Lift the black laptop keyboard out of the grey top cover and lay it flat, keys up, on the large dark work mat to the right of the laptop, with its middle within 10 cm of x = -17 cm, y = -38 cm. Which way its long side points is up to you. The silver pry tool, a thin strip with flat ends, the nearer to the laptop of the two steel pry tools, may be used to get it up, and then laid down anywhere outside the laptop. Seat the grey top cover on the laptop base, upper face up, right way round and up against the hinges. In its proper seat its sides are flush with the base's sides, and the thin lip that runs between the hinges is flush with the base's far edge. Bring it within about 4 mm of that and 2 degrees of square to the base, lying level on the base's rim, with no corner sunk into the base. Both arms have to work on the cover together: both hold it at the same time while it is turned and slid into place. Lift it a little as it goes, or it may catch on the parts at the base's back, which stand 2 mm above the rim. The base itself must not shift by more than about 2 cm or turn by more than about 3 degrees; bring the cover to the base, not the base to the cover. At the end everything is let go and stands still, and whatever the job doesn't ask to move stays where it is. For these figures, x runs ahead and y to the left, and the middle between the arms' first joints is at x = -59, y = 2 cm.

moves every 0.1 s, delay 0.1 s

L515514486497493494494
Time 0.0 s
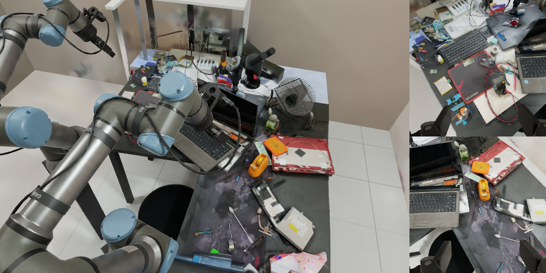C547 R507673411535588533568500427088 L395673536537587532567498426088

L531527472494486488494
L543537461491480484489
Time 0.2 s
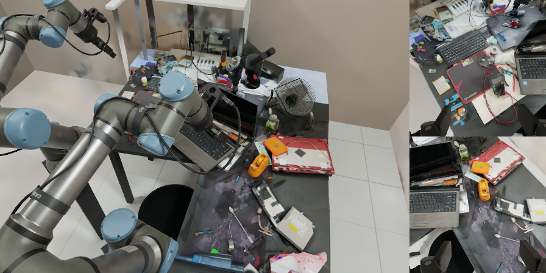C547 R507673411535588533568500427088 L399678531540586532572491432083

L542536462491480484494
L542537462491480484489
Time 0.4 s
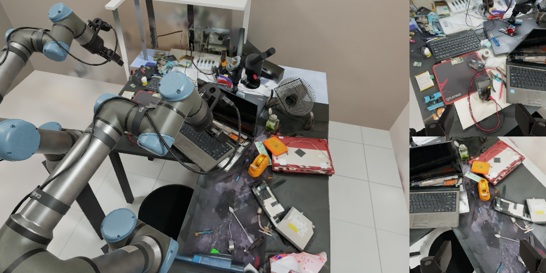C547 R507673411535588533568500427088 L405683526544584532578483439080

L541537463492481484493
L542538462491481484489
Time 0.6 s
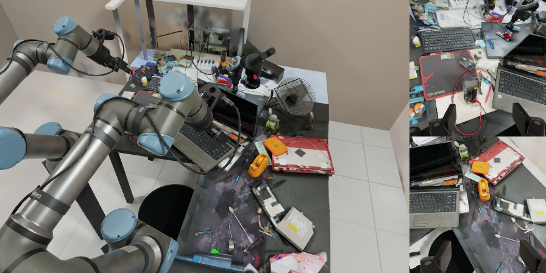C547 R507673411535588533568500427088 L413689519548581533582471451074

L541538462491480485494
L541539462491480485489
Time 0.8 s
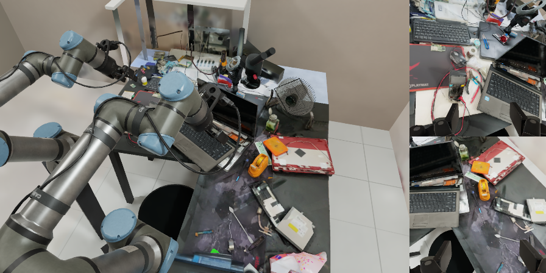C547 R507673411535588533568500427088 L420696513552578535584461463068

L540541464492481485494
L539544465492482485491
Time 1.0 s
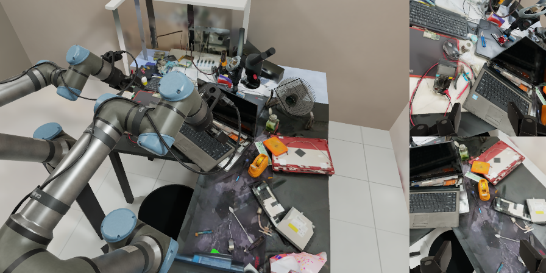C547 R507673411535588533568500427088 L430705504555574539583449479060

L538546465492482485500
L538548466492482486493
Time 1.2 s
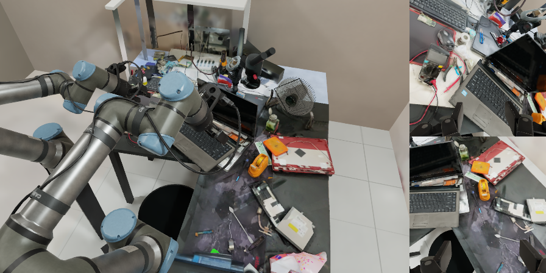C547 R507673411535588533568500427088 L435711500557571541581442488058

L537549466492482486495
L537550467492483486492
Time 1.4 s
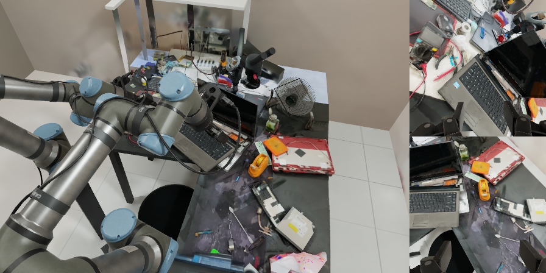C547 R507673411535588533568500427088 L444722492559567545574433503053

L536550466492483486500
L536549467492483486493
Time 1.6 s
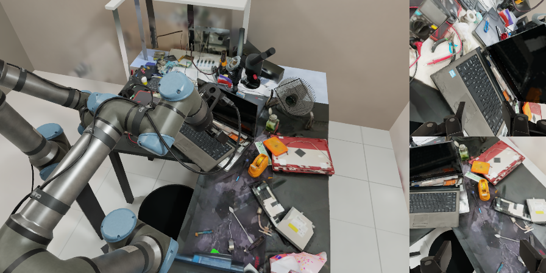C547 R507673411535588533568500427088 L450731486560564548567427514049

L536548466492482486500
L535547469493483487493
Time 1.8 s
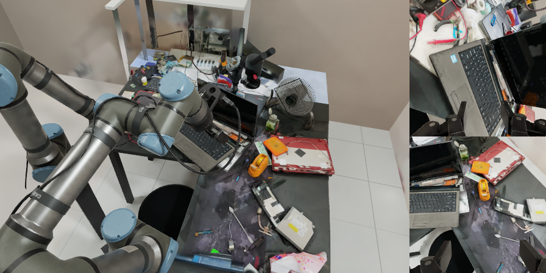C547 R507673411535588533568500427088 L457739480560561551558422525046

L532546471493485488495
L524543479495489491495
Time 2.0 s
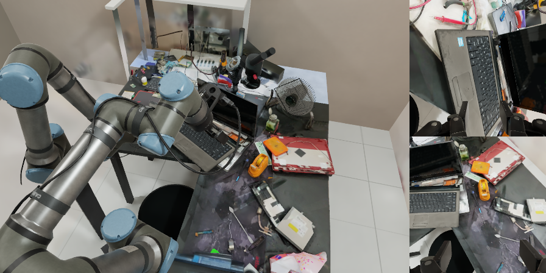C547 R507673411535588533568500427088 L462746475560559554551420532043

L518541484496492493500
L509525492498496497500
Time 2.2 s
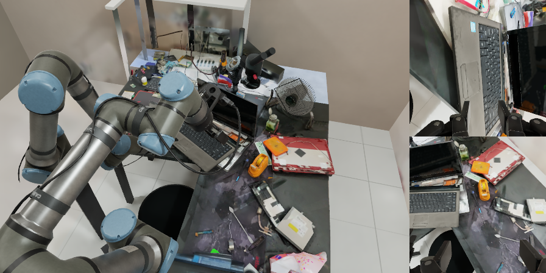C547 R507673411535588533568500427088 L466755471559558556543418538041

L505511497
hold
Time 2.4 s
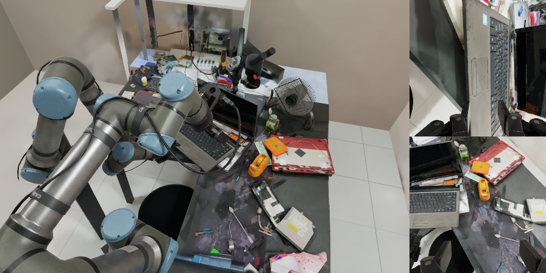C547 R507673411535588533568500427088 L467758470559558557542418540041

hold
hold
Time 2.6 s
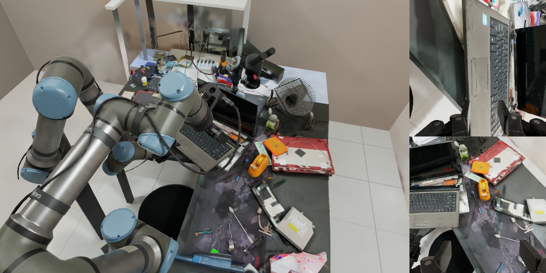C547 R507673411535588533568500427088 L467758470559558557542418540041

hold
L505512504
L509525509501499499500
L513534512
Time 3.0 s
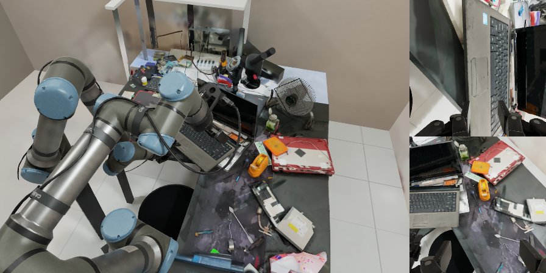C547 R507673411535588533568500427088 L468760471559557557541418540041

L513532513
L513522513
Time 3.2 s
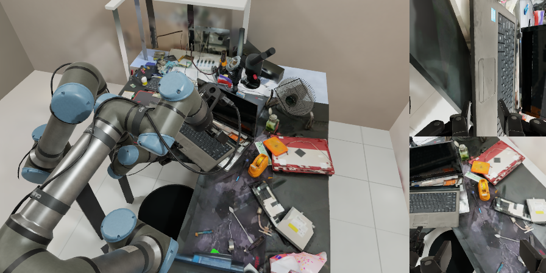C547 R507673411535588533568500427088 L471766473559557558540418540041

L513514514
L514506514
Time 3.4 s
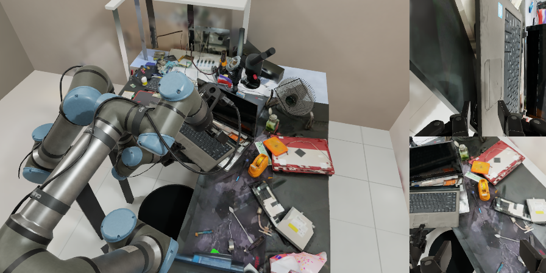C547 R507673411535588533568500427088 L473770476559557558540418540041

L514504514
L509502508
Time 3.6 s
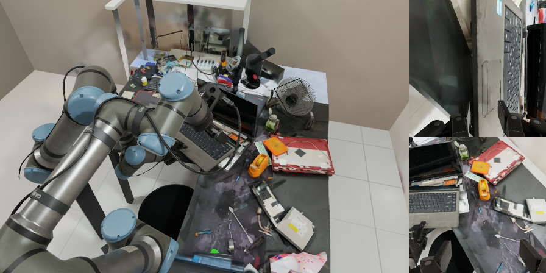C547 R507673411535588533568500427088 L476771479559556558540417540041

L503502503
L501489501
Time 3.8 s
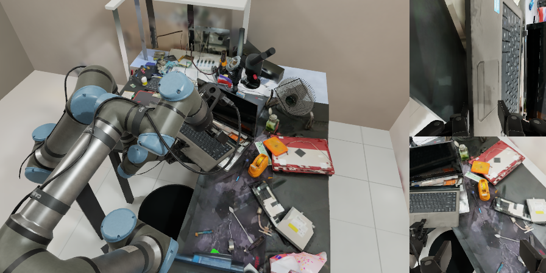C547 R507673411535588533568500427088 L477771480559557558540418540041

L502476502
L503465503
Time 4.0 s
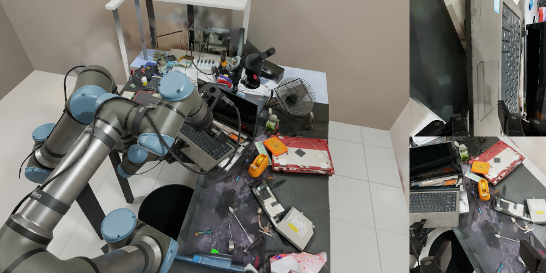C547 R507673411535588533568500427088 L478770480559557558541418540041

L502465503
L503466504500500500494
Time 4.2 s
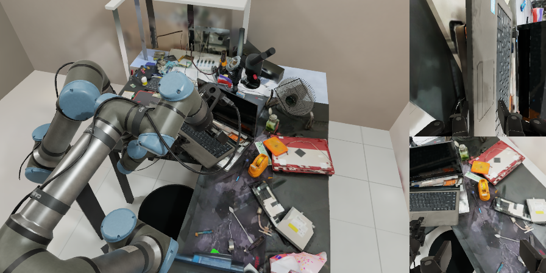C547 R507673411535588533568500427088 L478762480559557558541418540041

L504467505500500500494
L506467507500500500484
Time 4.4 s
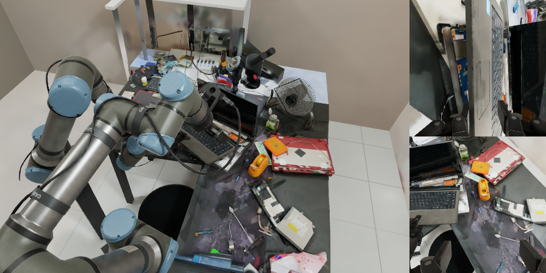C547 R507673411535588533568500427088 L479757481559557558541418540038

L507466507500500499490
L509466509500500499470
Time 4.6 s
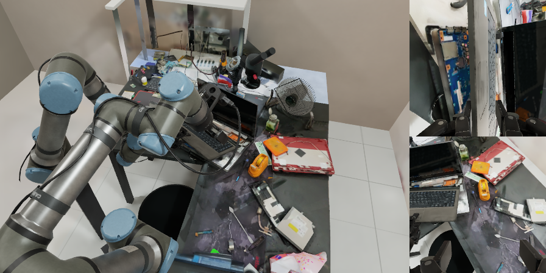C547 R507673411535588533568500427088 L480750483559557558541418540025

L510467509500500500479
L507479507500500500476
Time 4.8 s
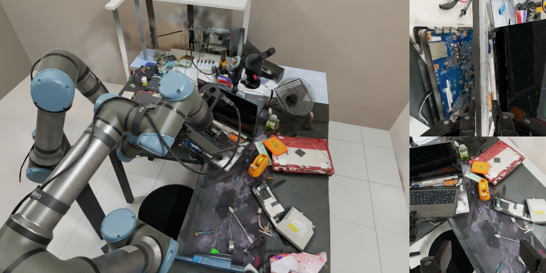C547 R507673411535588533568500427088 L481746484559557558540418540018

L503490503500500500490
L500499501500500500492
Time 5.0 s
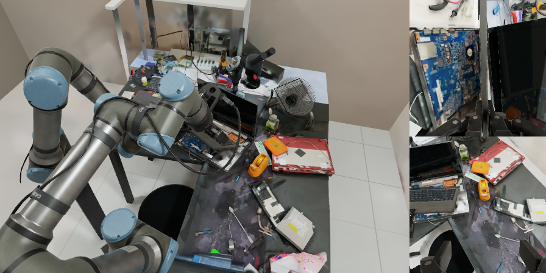C547 R507673411535588533568500427088 L483742485559557557541418540009

L499500500500500500492
L499500500500500500492
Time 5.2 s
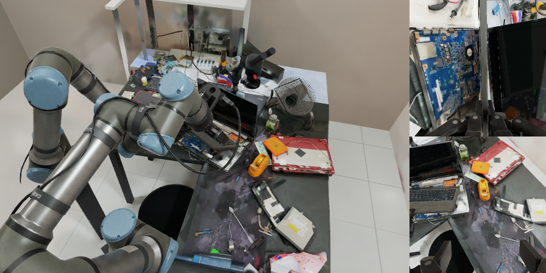C547 R507673411535588533568500427088 L483742485559557557541418540009

hold
hold
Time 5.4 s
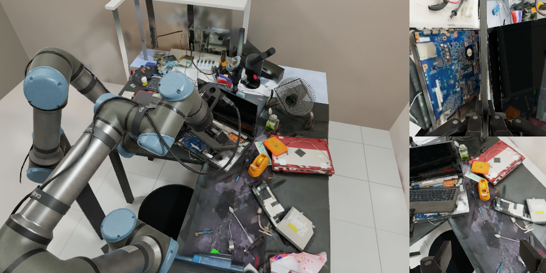C547 R507673411535588533568500427088 L483742485559557557541418540009

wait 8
L496486496498501502492
L492471491496501505492
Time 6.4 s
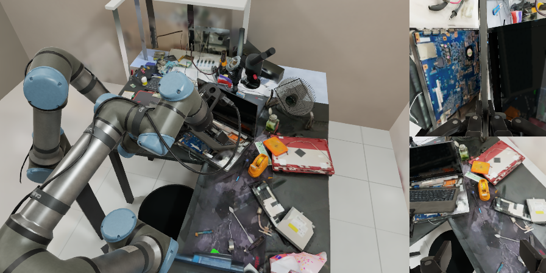C547 R507673411535588533568500427088 L482741485559557557541418540009

L489461488493504508492
L490463488492507510492
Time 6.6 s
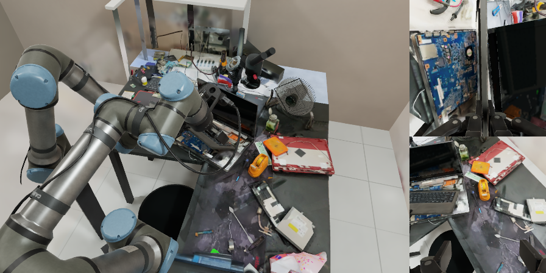C547 R507673411535588533568500427088 L480734482556563554546422543009

R496506507504501504500 L492468491491513510492
R492511513508501507500 L494471493492516511492
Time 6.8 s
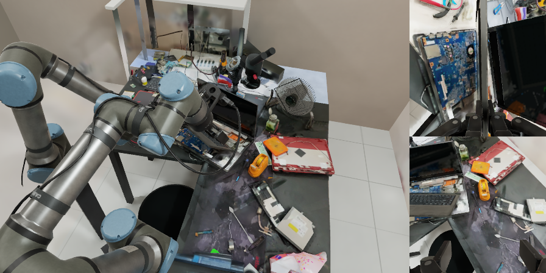C547 R507673411535588533568500427088 L478730481555568548552427544009

R488516518511501510500 L495474496493519510492
R488516518512501510500 L497474496494520510492
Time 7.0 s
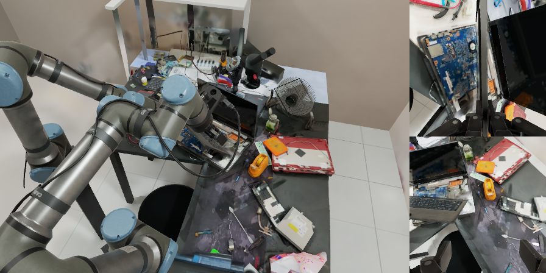C547 R505676415529587540567510427088 L477724479555575536564434540009

R488516519512502511500 L497477497495521509492
R489516519512502511500 L498477497495521509492
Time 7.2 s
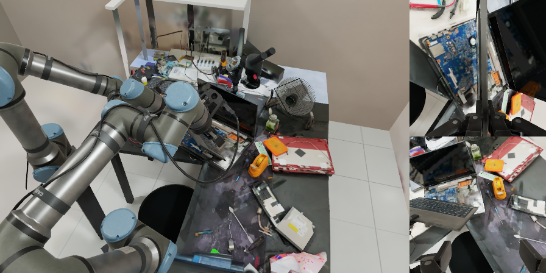C547 R503678417525586544566518427088 L476721479554579529571438535009

R489515519511502511500 L497478498497521509492
R489516518511501510500 L498479499498521509492
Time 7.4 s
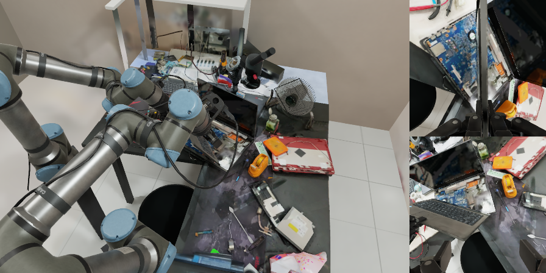C547 R501682422519583552563530429088 L475716478552584517580445525009

R489515518511501510500 L498481499499522509492
R488516518511501510500 L499481499499522508492
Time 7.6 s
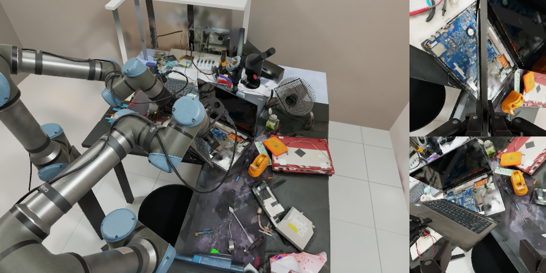C547 R499684425514580558561539431088 L475713478549587509586451514009

R489515518511502510500 L498481499499523508492
R488516518511502510500 L498481500500523508492
